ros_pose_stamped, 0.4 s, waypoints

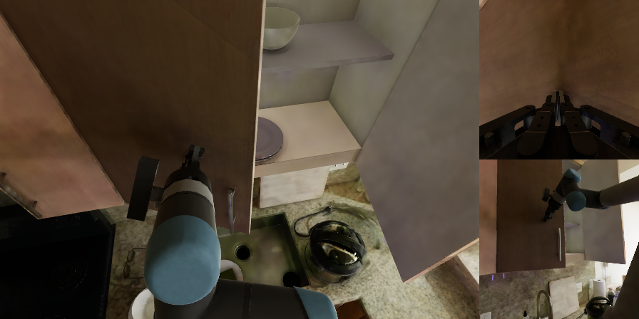R 495 22 1049, 87 -6 -49, 42 -42 80, 1. Camera 147 5 1455, 63 -16 -76, -24 -97 0
pose: {position: {x: 0.4951, y: 0.0222, z: 1.0486}, orientation: {x: 0.733, y: 0.454, z: 0.412, w: 0.293}}
gripper: {position: 0.0010}

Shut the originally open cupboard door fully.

pose: {position: {x: 0.5197, y: 0.0072, z: 1.0499}, orientation: {x: 0.735, y: 0.451, z: 0.415, w: 0.288}}
gripper: {position: 0.0003}
